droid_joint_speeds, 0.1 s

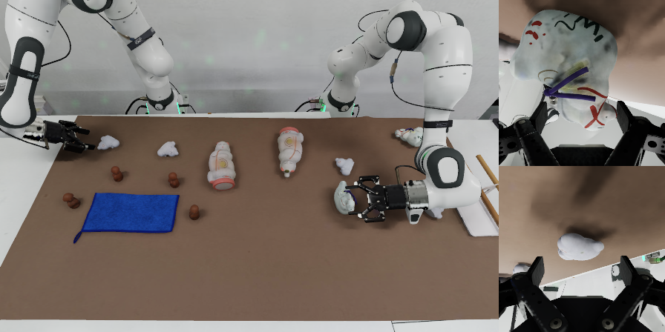R joints -47 13 3 -122 12 91 12, 300 -624 53, -37 62 -69, -86 -50 1, 87. L joints 18 31 -16 -103 -56 98 -68, 589 296 84, -12 -92 -37, 94 1 -34, 80. Camera 1036 -40 875, -59 2 -80, 1 100 2

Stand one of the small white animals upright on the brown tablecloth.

[-0.01, -0.02, 0.04, -0.21, 0.03, 0.22, -0.01, 0.00, 0.04, -0.13, 0.00, 0.00, 0.00, -0.10, -0.10, 0.07]
